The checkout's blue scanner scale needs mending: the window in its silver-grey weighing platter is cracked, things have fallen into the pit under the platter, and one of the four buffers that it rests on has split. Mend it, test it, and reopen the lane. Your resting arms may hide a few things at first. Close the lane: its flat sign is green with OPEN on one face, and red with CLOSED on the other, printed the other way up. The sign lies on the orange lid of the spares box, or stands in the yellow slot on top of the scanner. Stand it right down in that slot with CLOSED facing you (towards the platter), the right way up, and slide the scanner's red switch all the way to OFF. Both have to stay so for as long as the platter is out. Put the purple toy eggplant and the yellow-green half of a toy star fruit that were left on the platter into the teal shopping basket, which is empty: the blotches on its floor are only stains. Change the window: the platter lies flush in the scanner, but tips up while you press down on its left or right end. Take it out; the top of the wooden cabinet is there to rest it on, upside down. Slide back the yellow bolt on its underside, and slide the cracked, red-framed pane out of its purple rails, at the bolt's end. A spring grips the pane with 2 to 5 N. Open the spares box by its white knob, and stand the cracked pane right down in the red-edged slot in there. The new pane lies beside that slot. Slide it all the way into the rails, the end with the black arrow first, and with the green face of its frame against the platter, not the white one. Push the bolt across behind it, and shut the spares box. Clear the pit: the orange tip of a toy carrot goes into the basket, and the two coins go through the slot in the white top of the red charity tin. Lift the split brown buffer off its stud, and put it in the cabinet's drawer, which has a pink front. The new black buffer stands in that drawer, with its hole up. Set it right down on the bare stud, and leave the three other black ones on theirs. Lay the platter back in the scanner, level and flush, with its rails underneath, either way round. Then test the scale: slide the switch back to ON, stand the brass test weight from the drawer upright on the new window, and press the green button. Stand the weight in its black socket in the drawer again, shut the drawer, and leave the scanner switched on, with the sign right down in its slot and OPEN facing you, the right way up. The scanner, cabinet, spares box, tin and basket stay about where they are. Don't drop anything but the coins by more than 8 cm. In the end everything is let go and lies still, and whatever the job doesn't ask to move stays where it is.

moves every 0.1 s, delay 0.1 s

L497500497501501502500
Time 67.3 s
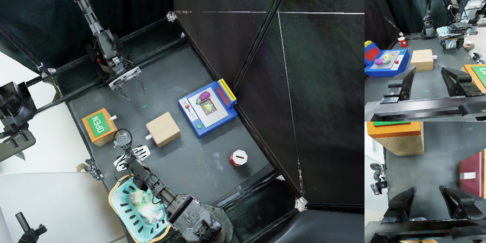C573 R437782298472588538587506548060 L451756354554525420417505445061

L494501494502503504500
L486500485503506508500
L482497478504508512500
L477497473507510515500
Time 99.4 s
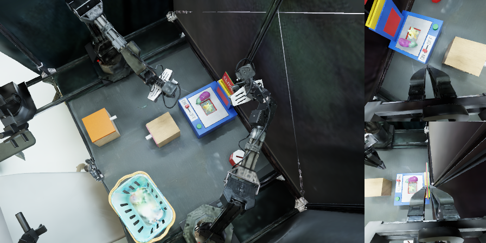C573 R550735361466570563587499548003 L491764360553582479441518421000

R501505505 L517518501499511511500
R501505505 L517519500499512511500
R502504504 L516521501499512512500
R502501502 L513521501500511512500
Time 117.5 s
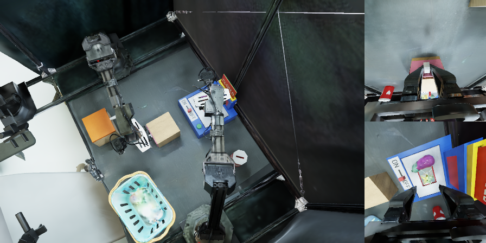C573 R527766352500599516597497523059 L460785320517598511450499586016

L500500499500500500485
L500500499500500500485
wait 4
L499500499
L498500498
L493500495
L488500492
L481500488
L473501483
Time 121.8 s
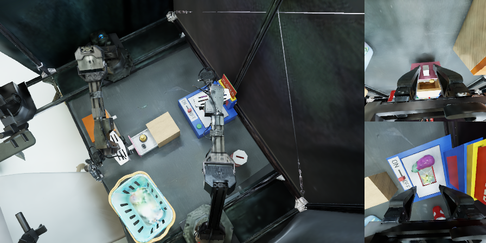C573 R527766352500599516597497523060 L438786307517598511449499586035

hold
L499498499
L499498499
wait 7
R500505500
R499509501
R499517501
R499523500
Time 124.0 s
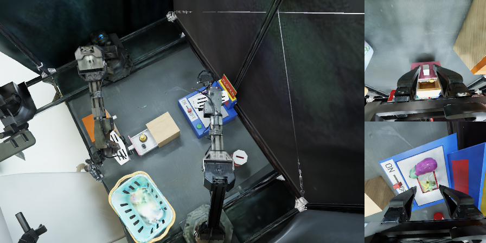C573 R527775354500598518597496523060 L438785307517598511449499586035

R499512498
R499510497
R499507497
R499506497
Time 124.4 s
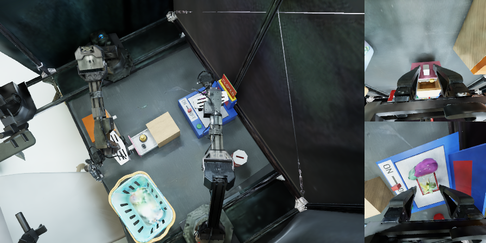C573 R527777355500598518597496522060 L438785307518598511449499586035

R499506496
R499506496499500500494
R499504497499500500494
R499502498500500500488
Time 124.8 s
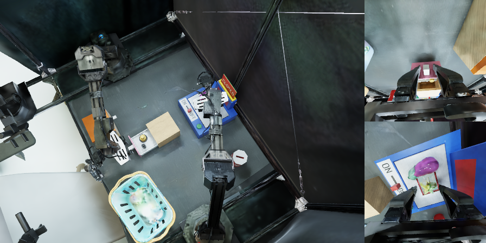C573 R527779354500599517597496523055 L438785307518598511449499586035

R499500499500500500488
R500500500500500500488
R500498501501500500488
R499499500500500500488
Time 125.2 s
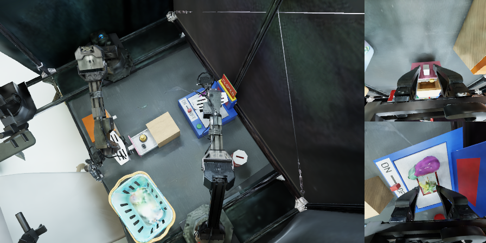C573 R527779354500599517597496523038 L438785307518598511449499586035

R500499500500500500488
R500499500500500500488
R500498501501500500488
R500499500500500500488
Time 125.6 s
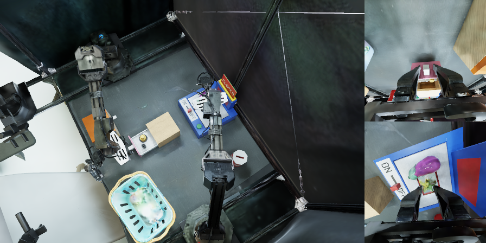C573 R527779354500599517597496523027 L438785307518598511449499586035

R501498501500500500494
R500498501500500500494
R501499501501500500494
R500499501501500500504
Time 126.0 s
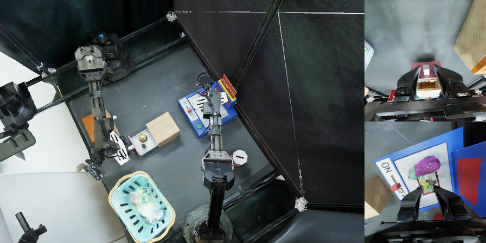C573 R527779354500599516597496523027 L438785307518598511449499586035

hold
hold
hold
R500494499 L499495500
R500489497 L499490499
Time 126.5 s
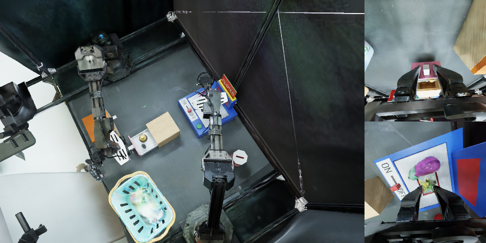C573 R527779354500599517597496523027 L438785307518598511449499586035

R495478490500498500500 L496480500499500502500
R490466483500497500500 L494472500497501505500
R482466476500496500500 L493473504495501509500
R478472471499495500500 L494479508493500511500
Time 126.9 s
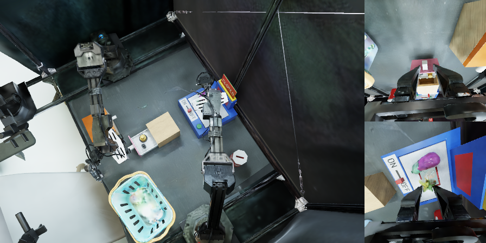C573 R525771349500599516597496524027 L436777307513599508450500587035

R474478468498495500500 L497485513493500512500
R483486479499496500500 L499494510496500508500
R484490478499497499500 L497498513497500509500
R482490473499496499500 L494499516496500511500
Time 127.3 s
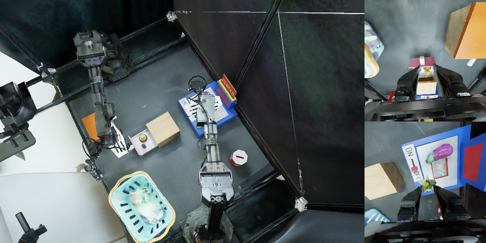C573 R517765340499599514595497530027 L435772310502600500450501587035

R477488468499496499500 L494497519494500513500
R480490477499496500500 L497499515496499510500
R481493476499496500500 L496500515496500510500
R481493472498497500500 L494502517496500511500
